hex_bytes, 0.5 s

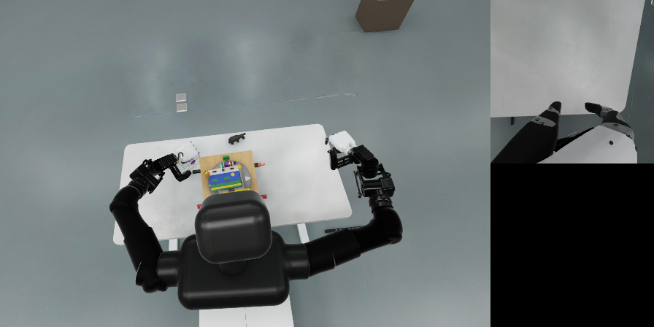R 362 978 628, -25 93 26, -23 -32 92, 30, tips -3 141 199, -2 174 212, -20 118 166, -41 123 160, -62 131 156. L -286 1099 650, -2 96 29, 80 -16 58, 47, tips 13 112 203, 13 177 215, 27 115 170, 49 119 164, 70 124 158. Camera 1151, -1 87 49, 100 1 0

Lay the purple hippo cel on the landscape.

800800800800800800AD28008008008008008008008008008008008008008008007E47E58C180080080072D800800800800800800800800800800800800800800800
